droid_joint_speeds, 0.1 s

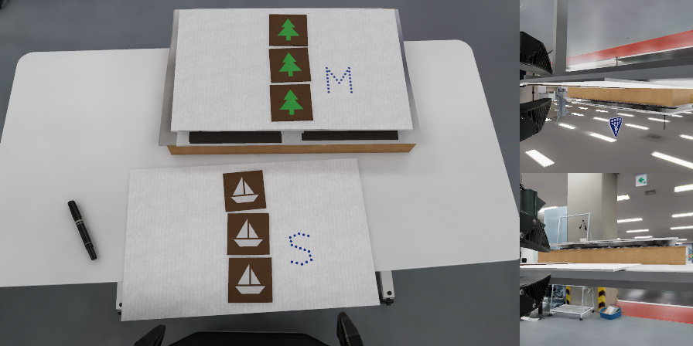R joints 40 -33 35 -90 -112 -20 59, 184 -187 11, 96 29 0, 0 0 -100, 27. L joints -21 55 -122 -94 154 -40 -84, 156 176 10, 78 -62 -1, 1 0 100, 28. Camera 168 -16 867, 36 0 -93, 1 -100 1

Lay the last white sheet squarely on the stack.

[-0.08, 0.02, 0.00, 0.06, -0.02, 0.04, -0.02, 0.73, 0.16, 0.02, 0.30, 0.13, -0.24, 0.16, 0.15, 0.76]
